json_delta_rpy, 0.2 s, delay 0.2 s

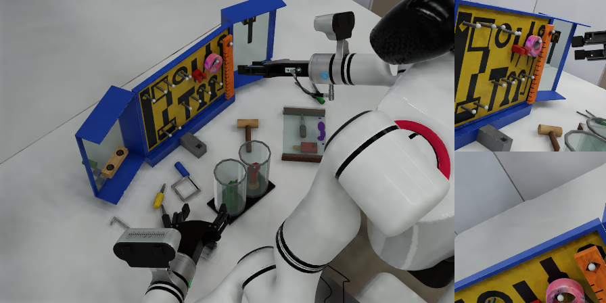R 435 -56 192, 87 32 -38, 11 -86 -49, 50. L 283 221 133, 48 -81 -32, -78 -57 26, 64. Camera -146 582 1050, 43 -42 -80, -70 -72 0

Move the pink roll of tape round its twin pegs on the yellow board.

{"right": {"position": {"x": 0.2, "y": 0.4, "z": 0.2}, "rotation": {"roll": -0.1, "pitch": -0.2, "yaw": 0.1}, "grip": 0.77}}
